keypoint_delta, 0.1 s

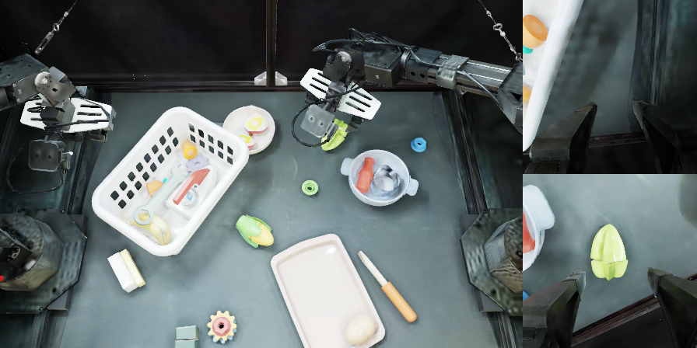R 140 760 499, -2 100 2, -84 -2 55, 61. L -336 714 431, 0 100 6, -100 -1 7, 35. Camera 851, -1 90 44, 100 1 0

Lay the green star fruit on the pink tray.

R500507499508498494500501499 L500500500496500500505500500
